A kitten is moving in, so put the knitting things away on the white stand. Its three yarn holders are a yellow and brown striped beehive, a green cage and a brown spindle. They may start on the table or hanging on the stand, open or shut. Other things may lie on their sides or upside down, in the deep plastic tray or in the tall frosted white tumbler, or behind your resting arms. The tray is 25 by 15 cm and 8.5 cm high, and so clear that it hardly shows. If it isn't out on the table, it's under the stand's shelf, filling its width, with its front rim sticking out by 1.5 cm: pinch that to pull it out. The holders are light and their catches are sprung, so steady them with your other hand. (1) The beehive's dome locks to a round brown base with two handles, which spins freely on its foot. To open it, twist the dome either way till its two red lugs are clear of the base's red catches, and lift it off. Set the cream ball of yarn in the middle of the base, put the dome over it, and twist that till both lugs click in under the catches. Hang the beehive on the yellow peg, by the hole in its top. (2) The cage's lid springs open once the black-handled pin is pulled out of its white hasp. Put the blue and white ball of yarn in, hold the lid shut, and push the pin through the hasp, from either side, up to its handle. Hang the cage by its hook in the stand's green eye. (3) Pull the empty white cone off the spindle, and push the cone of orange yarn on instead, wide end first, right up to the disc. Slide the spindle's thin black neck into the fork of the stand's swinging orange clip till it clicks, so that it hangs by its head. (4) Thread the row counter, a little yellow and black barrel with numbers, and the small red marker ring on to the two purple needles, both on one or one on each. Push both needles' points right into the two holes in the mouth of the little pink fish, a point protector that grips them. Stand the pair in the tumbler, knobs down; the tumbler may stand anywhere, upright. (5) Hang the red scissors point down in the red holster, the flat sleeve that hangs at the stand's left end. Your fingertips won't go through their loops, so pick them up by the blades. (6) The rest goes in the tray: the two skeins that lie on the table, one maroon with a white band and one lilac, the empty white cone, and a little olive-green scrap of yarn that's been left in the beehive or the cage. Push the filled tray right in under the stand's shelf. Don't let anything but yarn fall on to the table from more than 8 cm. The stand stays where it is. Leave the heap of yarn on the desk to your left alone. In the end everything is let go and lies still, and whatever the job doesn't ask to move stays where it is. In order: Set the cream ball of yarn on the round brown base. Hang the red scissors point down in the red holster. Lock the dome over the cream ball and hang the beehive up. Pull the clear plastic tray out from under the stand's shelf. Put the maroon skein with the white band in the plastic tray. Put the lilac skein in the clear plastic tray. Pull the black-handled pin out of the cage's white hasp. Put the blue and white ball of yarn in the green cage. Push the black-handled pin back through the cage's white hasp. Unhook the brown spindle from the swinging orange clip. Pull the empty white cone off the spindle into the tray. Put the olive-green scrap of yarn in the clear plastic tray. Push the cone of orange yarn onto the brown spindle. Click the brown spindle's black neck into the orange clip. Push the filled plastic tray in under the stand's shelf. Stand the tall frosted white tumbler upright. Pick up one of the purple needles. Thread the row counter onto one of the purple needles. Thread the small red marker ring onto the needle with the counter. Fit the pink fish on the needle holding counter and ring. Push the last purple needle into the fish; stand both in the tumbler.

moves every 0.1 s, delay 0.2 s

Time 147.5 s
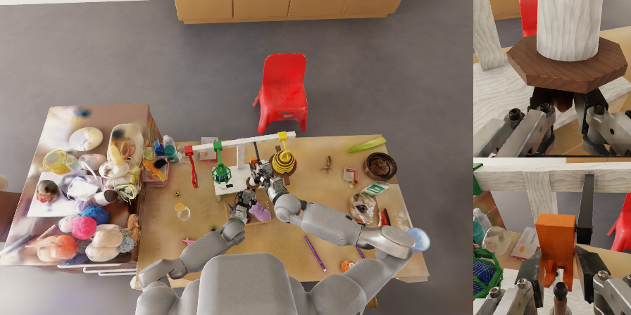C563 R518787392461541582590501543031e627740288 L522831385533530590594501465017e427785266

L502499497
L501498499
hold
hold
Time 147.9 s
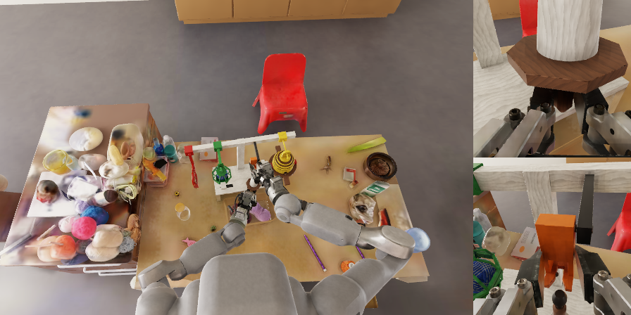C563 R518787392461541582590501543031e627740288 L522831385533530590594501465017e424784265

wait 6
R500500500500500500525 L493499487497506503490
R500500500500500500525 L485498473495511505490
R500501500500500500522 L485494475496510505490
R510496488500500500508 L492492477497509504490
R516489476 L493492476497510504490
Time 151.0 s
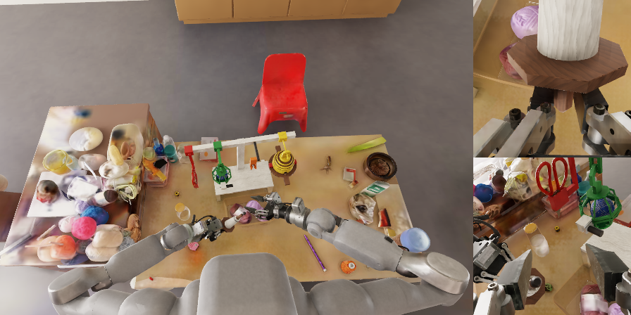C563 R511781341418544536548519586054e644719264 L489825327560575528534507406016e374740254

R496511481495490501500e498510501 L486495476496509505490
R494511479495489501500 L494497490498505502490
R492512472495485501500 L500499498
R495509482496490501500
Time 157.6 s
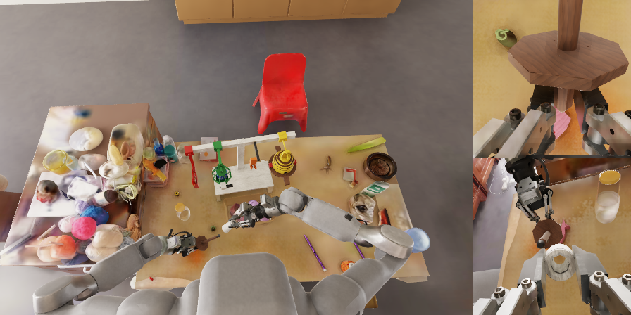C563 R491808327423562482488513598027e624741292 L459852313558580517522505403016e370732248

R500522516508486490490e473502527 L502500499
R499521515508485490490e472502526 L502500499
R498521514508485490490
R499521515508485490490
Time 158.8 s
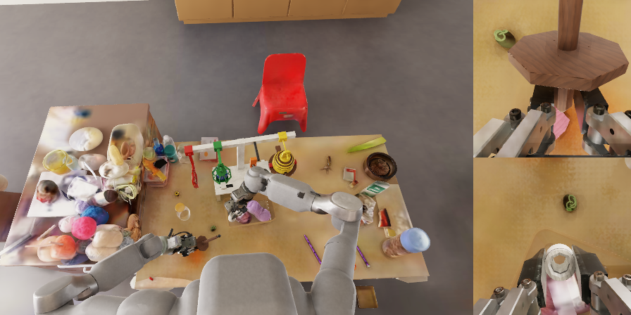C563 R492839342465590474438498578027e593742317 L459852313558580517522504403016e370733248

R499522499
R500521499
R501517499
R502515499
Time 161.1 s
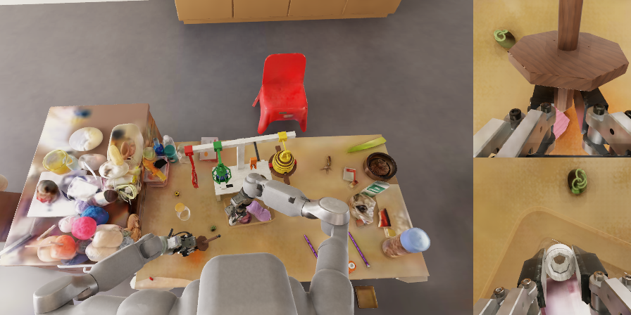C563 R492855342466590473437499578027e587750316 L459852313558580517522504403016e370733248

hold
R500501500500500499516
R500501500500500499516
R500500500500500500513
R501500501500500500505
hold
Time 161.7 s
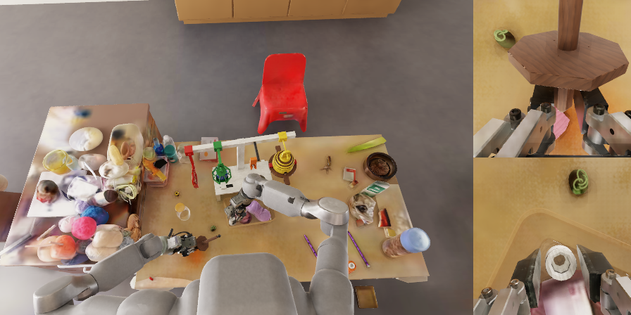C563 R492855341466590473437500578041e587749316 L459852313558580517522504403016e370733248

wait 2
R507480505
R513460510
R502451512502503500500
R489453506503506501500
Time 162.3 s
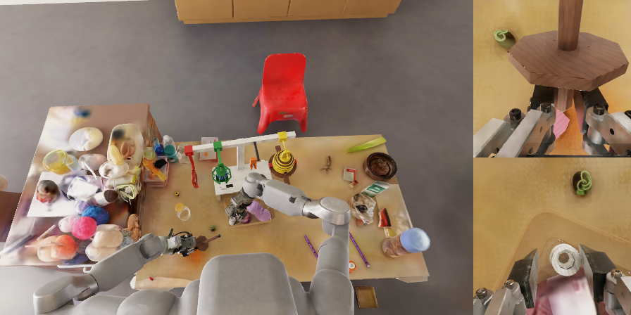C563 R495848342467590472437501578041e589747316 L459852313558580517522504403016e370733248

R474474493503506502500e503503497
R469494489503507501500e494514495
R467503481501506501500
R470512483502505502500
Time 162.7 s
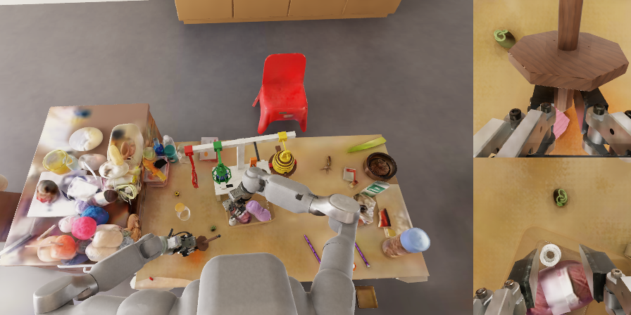C563 R488838343465591480446497584041e592745316 L459852313558580517522504403016e370733248

R475521488502507502500
R481525487501507500500
R488515491500503500500
R492513494500502500500
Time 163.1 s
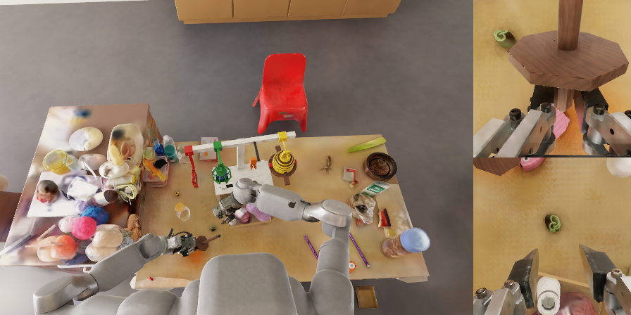C563 R477845339462591487454494589041e588752314 L459852313558580517522504403016e370733248

R494515498501504500500
R495516495501503500500
R496513495500502500500
R497511497
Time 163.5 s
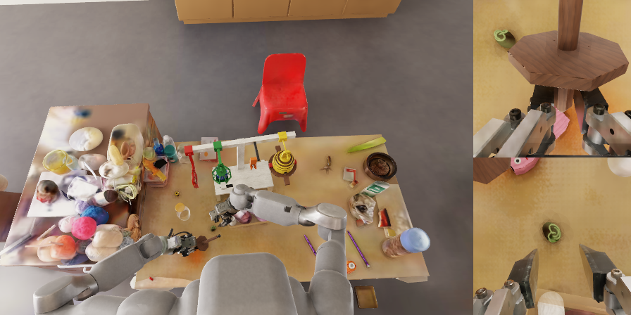C563 R474850337461591489457492590041e585756312 L459852313558580517522504403016e370733248

R497509498500502500500e497509494
R497507498e498509494
R496505497500502501500
R496505500
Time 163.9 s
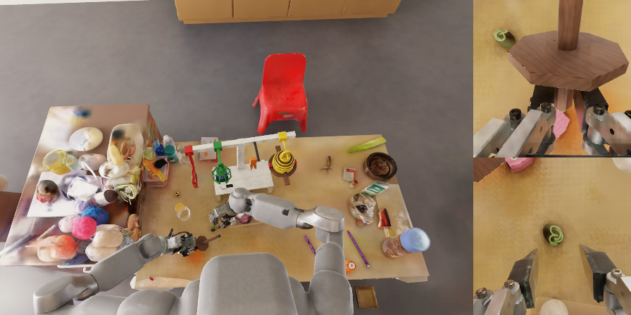C563 R473854336461591490459492591041e584758310 L459852313558580517522504403016e370733248

R498505499
R498504499501501500500
R498502500
R498501498
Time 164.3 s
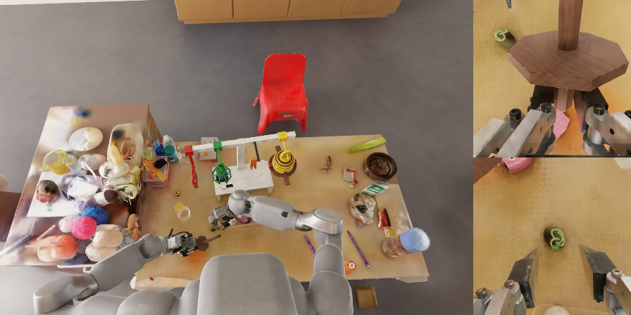C563 R473855337460591492461491592041e584760309 L459852313558580517522504403016e370733248

hold
hold
hold
R497509498
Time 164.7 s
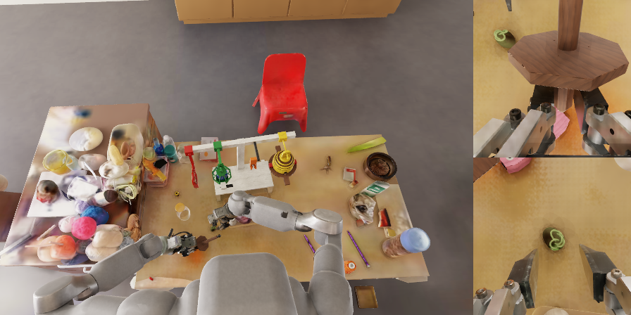C563 R472856336460591492461491592041e583761309 L459852313558580517522504403016e370733248

R495516498
R495518496
R497515497
R497512498
R498510499
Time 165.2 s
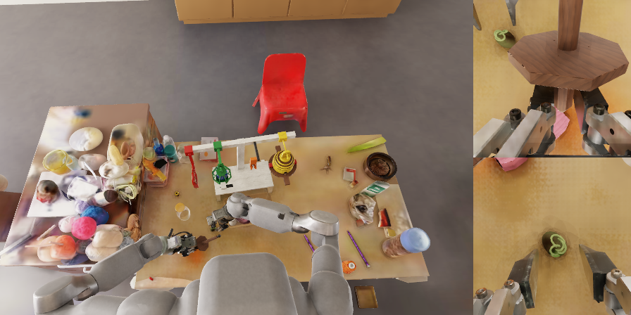C563 R470861336460591492461491592041e580763308 L459852313558580517522504403016e370733248

R498508499
R499507499
R499506498
R498506499
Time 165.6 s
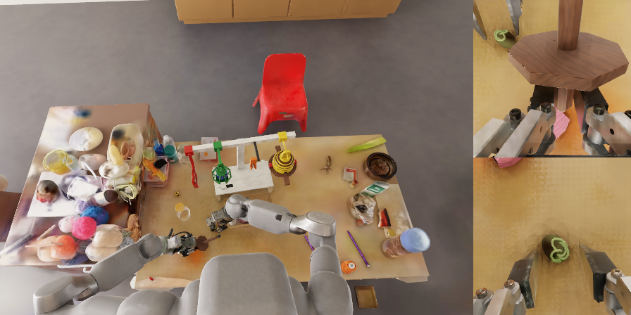C563 R469865335460591492461491592041e578764307 L459852313558580517522504403016e370733248

R497506499
R498505499
R500503499
hold
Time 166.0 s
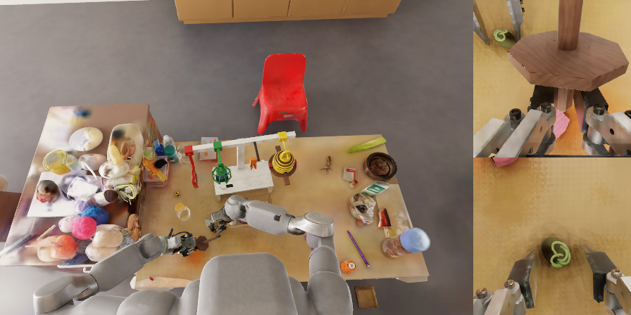C563 R468867335460591492461491592041e577765307 L459852313558580517522504403016e370733248

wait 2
R500500500499500500495
R500500500499500500495
R500500500500500500495
R500500501500501500495
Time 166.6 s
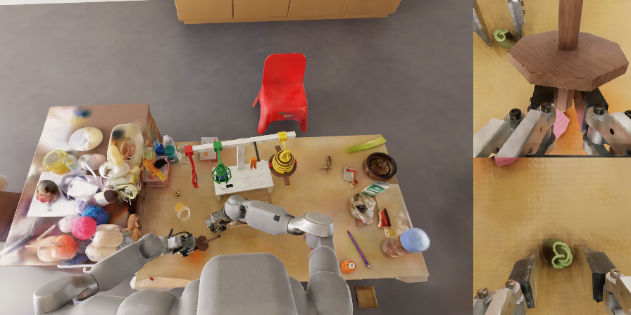C563 R468867335460591491461492592038e577765307 L459852313558580517522504403016e370733248

R500500500500501500495
R501500500500500500495
R501500500500500500495
R501500500500500500495
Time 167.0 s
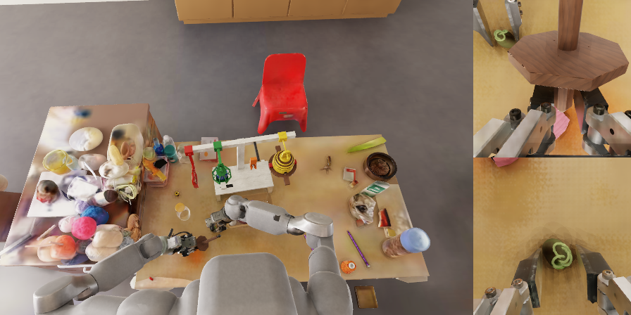C563 R468867335460591492461492592033e577765307 L459852313558580517522504403016e370733248

R501500500500500500495
R501500500500500500495
R501500501500500500495
R501500501500500500495
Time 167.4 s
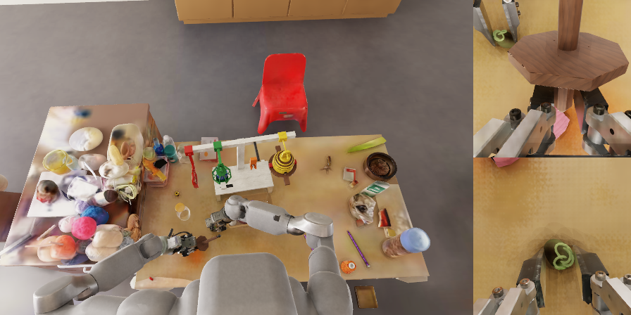C563 R468867335460591492461491592027e577765307 L459852313558580517522504403016e370733248

R501500501500500499495
R501500501500500499495
R500499501500500500495
R500499501500500500495
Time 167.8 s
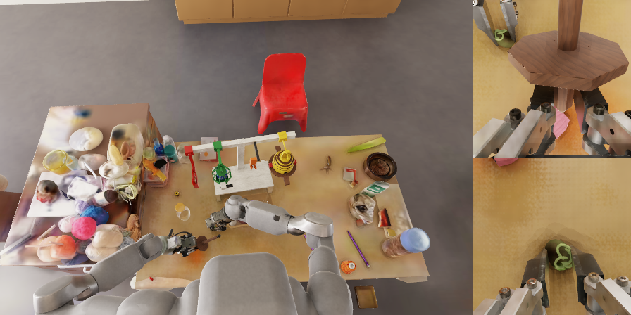C563 R468867335460591491461492592021e577765307 L459852313558580517522504403016e370733248

R500499501500500500495
R500499501500500500495
R500499501500500500495
R500499501500500500495
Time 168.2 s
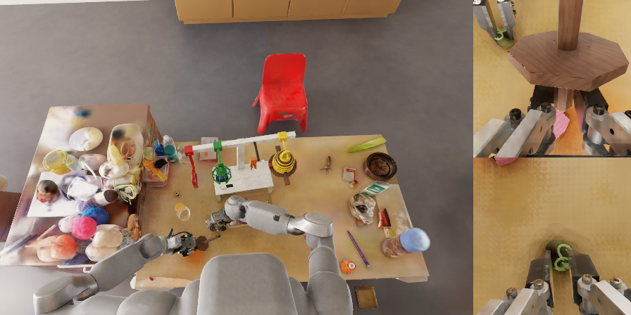C563 R468867335460591491461492592016e577765307 L459852313558580517522504403016e370733248

R500499501500500500495
R500499500500500500508
hold
hold
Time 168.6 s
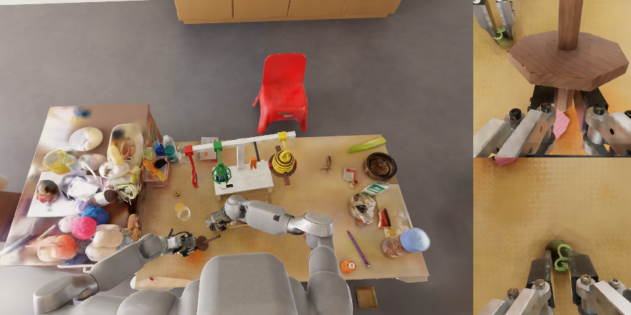C563 R468867335460591491461492592016e576765307 L459852313558580517522504403016e370733248

hold
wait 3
R504477501500501500490
R507454502
R511442508501500501485
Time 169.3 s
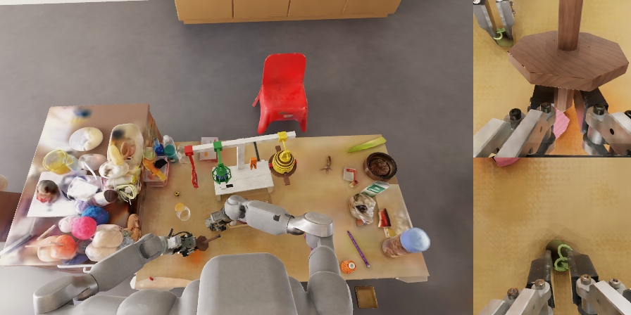C563 R470865334461592491461493592016e579763308 L459852313558580517522504403016e370733248

R517443509501499501485
R529452511501496501485
R536458512500494501490e533479501
R539475513500492499490e527484499
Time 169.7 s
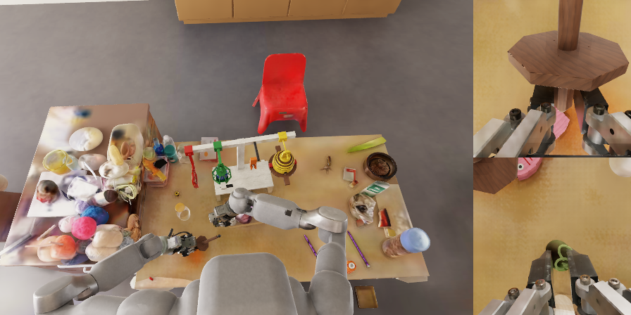C563 R477843336461591489459493591016e589756310 L459852313558580517522504403016e370733248

R535488513500491500490
R535495511499490499490
R525498509499495499490
R524499509500495499490
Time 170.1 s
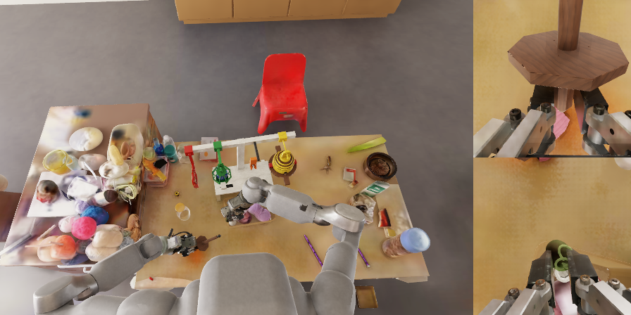C563 R492836339463591482446495584015e599749310 L459852313558580517522504403016e370733248

R531500507499491499490
R539500512499490498490
R526500509499494498490
R524503508499495499490
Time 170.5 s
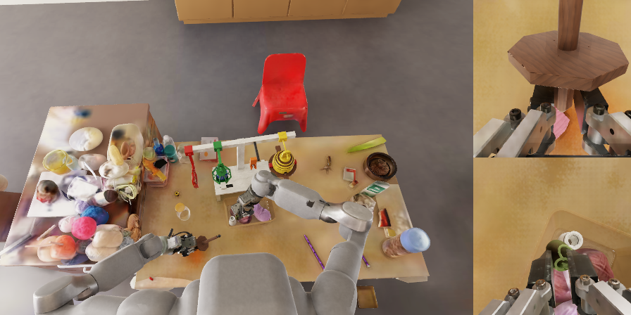C563 R504835341467591477437496577015e603745310 L459852313558580517522504403016e370733248

R530505507499491499490
R539507511499491498490
R524505508499495499490
R513517505499498499490
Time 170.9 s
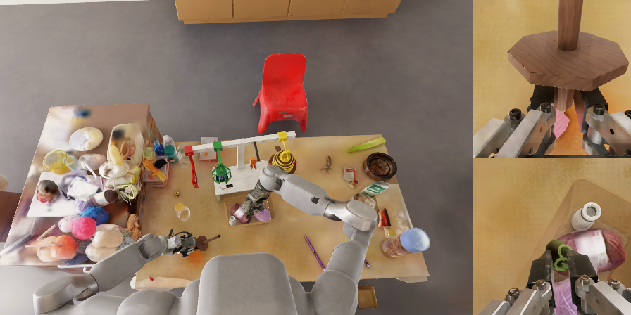C563 R515836343471591472428498569015e605743310 L459852313558580517522504403016e370733248

R509530502499497499490e492503503
R509536500e491506503
R507524499500499499490
R503520499
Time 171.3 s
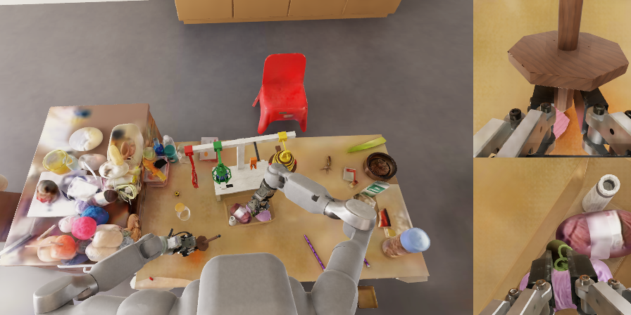C563 R520845345473591470426500567015e604743311 L459852313558580517522504403016e370733248

R500520499
R500520498
R499516498
R499513498
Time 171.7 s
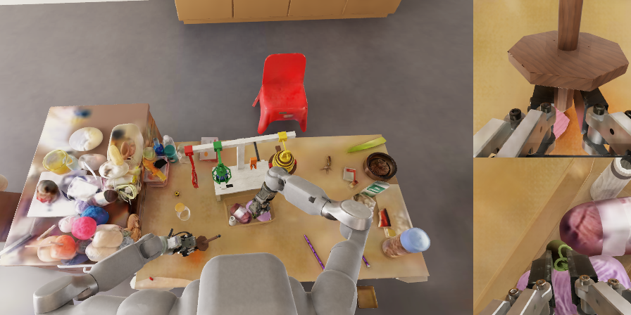C563 R521853345473592471425499567015e601745311 L459852313558580517522504403016e370733248

R499512498
R500510499
R499508499
R499508499
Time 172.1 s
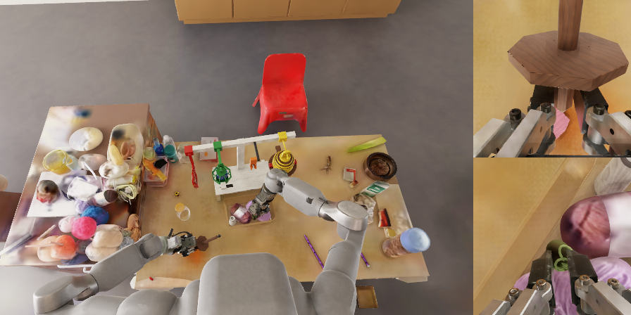C563 R521857345473592470425499567015e600747311 L459852313558580517522504403016e370733248

R499508498
R500508498
R499506498
R499503499
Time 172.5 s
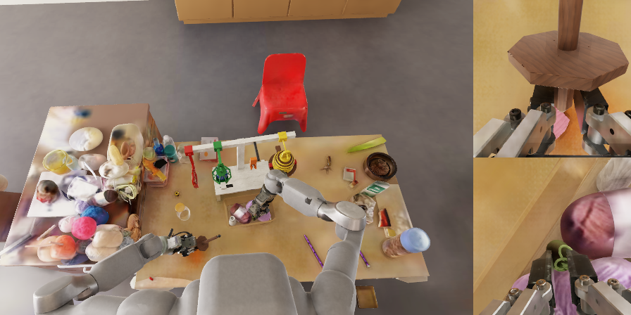C563 R521859345473592470426499567015e599748311 L459852313558580517522504403016e370733248

R499502499
R499501499
R499501499
R499501499
R499501499
R499501499
R499501499
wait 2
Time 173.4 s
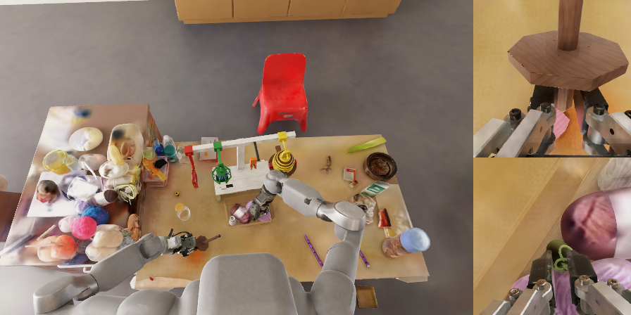C563 R521859345473592470425499567015e599748311 L459852313558580517522504403016e370733248

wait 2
R500500500500500500516
R500500500500500500516
R500500500500500500513
R500500500500500500505
hold
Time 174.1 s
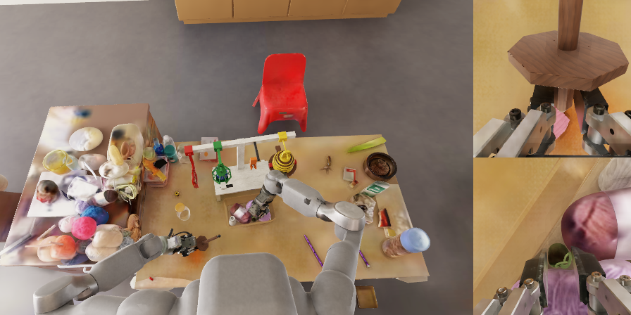C563 R521860345473592470425500567028e599748311 L459852313558580517522504403016e370733248

hold
hold
R505478506
R511456512
R523449513501502500500
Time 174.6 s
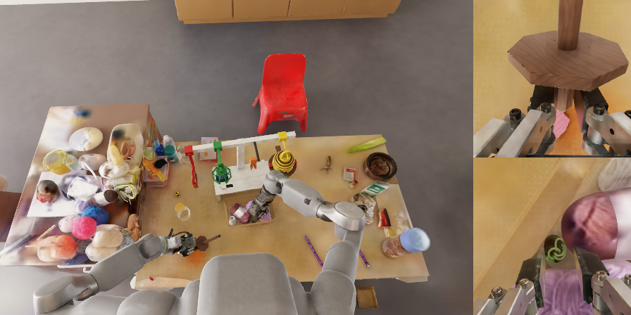C563 R521858344474591469425501566029e601746310 L459852313558580517522504403016e370733248

R533454506501505500500
R537474493500506499500
R534489487501506499500
R531496481500506499500
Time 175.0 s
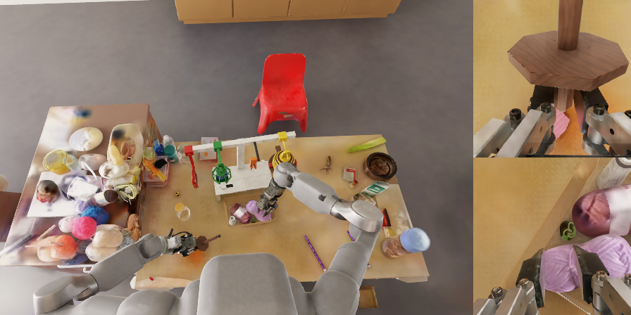C563 R533841346473592471429501570029e611739307 L459852313558580517522504403016e370733248

R522498487500504499500
R521497488500504499500
R526497485500505499500
R534498482500506498500
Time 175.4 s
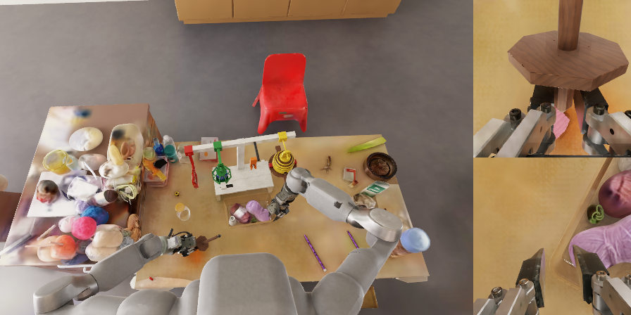C563 R542840340472592473433502574029e622735299 L459852313558580517522504403016e370733248

R522498487500504499500
R521498487500504499500
R527499485500505499500
R534499482499506498500
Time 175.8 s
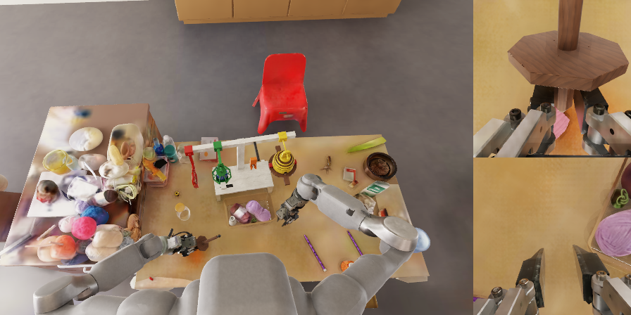C563 R552840334472593475438503579029e629732291 L459852313558580517522504403016e370733248

R522499487499504499500
R522500487500505499500
R527500484500506499500
R535501480499507498500
